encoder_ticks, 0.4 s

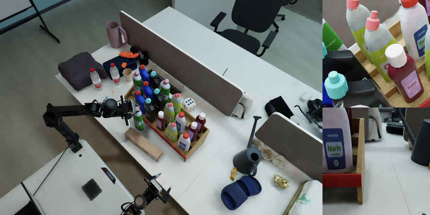R joints 1 3 0 3 2 -1, 249 -309 175, 100 -3 -3, -3 -100 2, 88. L joints -43 84 91 -30 -22 18, 381 51 368, 86 -32 -40, -47 -79 -39, 28. Camera 46 -476 1364, 37 37 -85, 71 -70 1
2060,2077,2048,2081,2075,2036,88,1557,3008,3088,1711,1800,2252,28

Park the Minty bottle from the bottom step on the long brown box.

2060,2077,2048,2081,2075,2036,88,1435,3106,3171,1693,1639,2175,0
